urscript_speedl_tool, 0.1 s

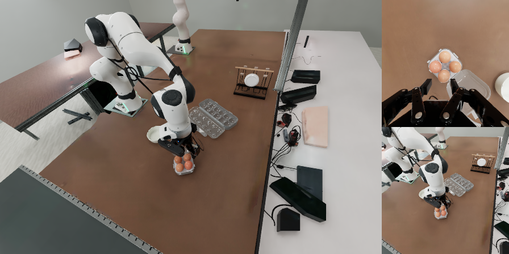R -84 668 396, 2 100 -1, -84 2 55, 53. Camera 752, -8 76 65, 99 11 0

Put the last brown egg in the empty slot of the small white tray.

speedl(in_tool([0.004, 0.005, -0.200, -0.04, 0.00, 0.00]), a=5)
rq_move(60)
